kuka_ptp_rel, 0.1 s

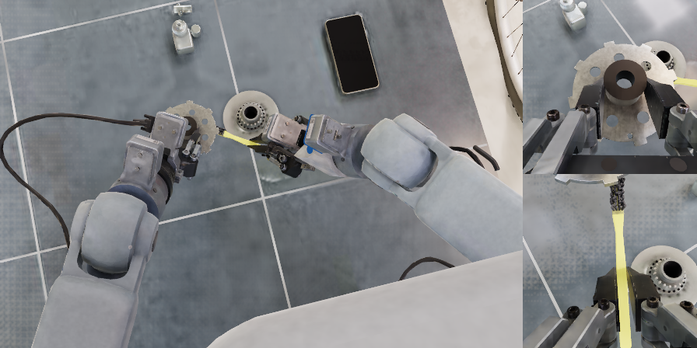R joints -64 64 -5 87 -2 -21 -28, 388 -12 97, 38 58 -72, 86 -51 4, 9. L joints 74 -68 -8 -102 -10 40 7, 421 85 151, 58 -34 -74, -51 -86 0, 31. Camera 111 40 1196, 20 -5 -98, -23 -97 0

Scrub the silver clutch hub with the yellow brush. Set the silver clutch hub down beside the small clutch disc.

R: PTP_REL {A1 0.29, A2 -0.14, A3 -0.36, A4 0.05, A5 0.28, A6 0.03, A7 -1.27}
R: GRIP(0.0)
L: PTP_REL {A1 0.01, A2 -0.02, A3 0.01, A4 0.04, A5 0.00, A6 -0.07, A7 -0.03}
L: GRIP(0.0)
